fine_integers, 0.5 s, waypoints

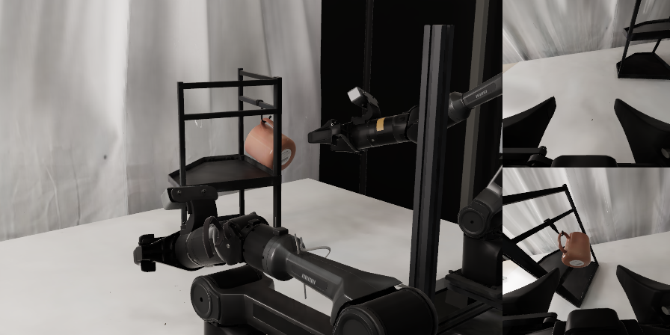R 338 -189 238, 89 37 -26, 28 -90 -33, 100. L 175 296 139, 92 2 -39, -4 -99 -15, 100. Camera -683 754 520, 79 -57 -24, -59 -81 0
33775,-18949,23761,-21963,-478,-15723,9980,17490,29635,13919,-25352,1826,-16693,9980

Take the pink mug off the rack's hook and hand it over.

36860,-15182,22219,-21563,-865,-14271,9980,17490,29635,13920,-25352,1825,-16694,9980
